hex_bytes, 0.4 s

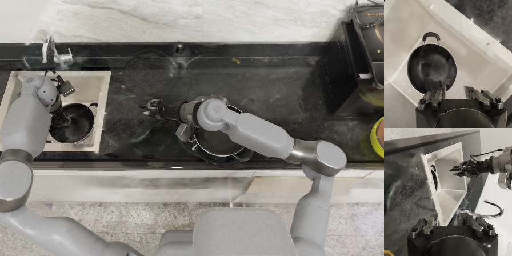R -193 940 517, -82 47 34, -44 -88 18, 39. L -521 1067 540, -13 98 15, 63 20 -75, 35. Camera 1555, -2 90 43, 100 2 0

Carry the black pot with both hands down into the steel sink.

8008008008008008008C28168037F380080780F978
